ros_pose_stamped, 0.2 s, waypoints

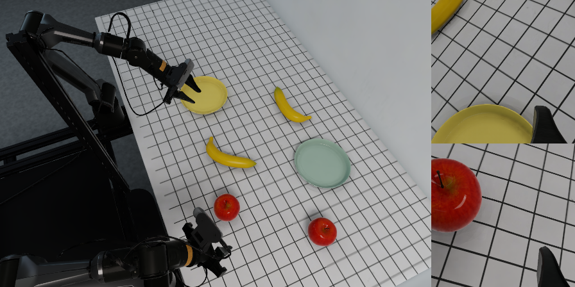R 175 -287 145, 69 7 -72, 26 -95 15, 35. L 272 166 164, 59 -39 -70, -75 -59 -30, 34. Camera 100 -429 918, 19 46 -86, 92 -38 0
right_pose: {position: {x: 0.1751, y: -0.2866, z: 0.1448}, orientation: {x: 0.914, y: 0.152, z: 0.376, w: 0.022}}
right_gripper: {position: 0.0348}
left_pose: {position: {x: 0.2723, y: 0.1661, z: 0.1638}, orientation: {x: 0.804, y: -0.452, z: 0.385, w: 0.028}}
left_gripper: {position: 0.0344}

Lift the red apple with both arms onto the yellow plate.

right_pose: {position: {x: 0.1745, y: -0.2819, z: 0.1429}, orientation: {x: 0.920, y: 0.191, z: 0.342, w: 0.006}}
right_gripper: {position: 0.0337}
left_pose: {position: {x: 0.2847, y: 0.1315, z: 0.1643}, orientation: {x: 0.781, y: -0.511, z: 0.356, w: 0.047}}
left_gripper: {position: 0.0337}
